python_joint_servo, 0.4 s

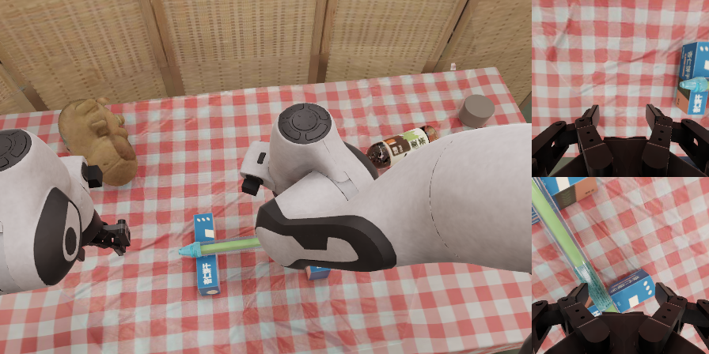R joints -3 11 22 -138 -13 153 -78, 490 -75 122, 10 0 -99, 89 -45 9, 85. L joints -3 -9 7 -150 1 142 -44, 428 274 174, 1 0 -100, 2 -100 0, 60. Camera 131 19 891, 49 -7 -87, -13 -99 0
right.servo_j([-0.051, 0.184, 0.385, -2.408, -0.228, 2.665, -1.369])
right.gripper.move(0.085)
left.servo_j([-0.058, -0.148, 0.116, -2.617, 0.023, 2.478, -0.763])
left.gripper.move(0.060)

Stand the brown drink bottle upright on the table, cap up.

right.servo_j([-0.030, 0.149, 0.278, -2.453, -0.381, 2.751, -0.933])
